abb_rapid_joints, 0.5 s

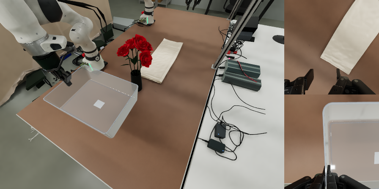R joints 26 -35 -66 -121 -32 108 -120, 314 -939 353, 6 0 -100, 100 4 6, 3. L joints -16 27 -20 -70 5 96 22, 587 178 372, -6 -4 -100, -80 -59 8, 50. Camera 821 -1088 779, -30 50 -81, 87 49 -2
T_ROB_R: MoveAbsJ [25.6,-35.2,-66.2,-121.5,-31.5,107.5,-119.6], vmax, fine, tool0;
T_ROB_R: g_MoveTo 3.2;
T_ROB_L: MoveAbsJ [-16.3,26.9,-19.5,-70.0,5.3,95.9,21.9], vmax, fine, tool0;
T_ROB_L: g_MoveTo 50.1;

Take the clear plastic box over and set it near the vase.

T_ROB_R: MoveAbsJ [36.8,-31.6,-88.1,-135.4,-38.5,130.9,-115.6], vmax, fine, tool0;
T_ROB_R: g_MoveTo 0.3;
T_ROB_L: g_MoveTo 50.6;
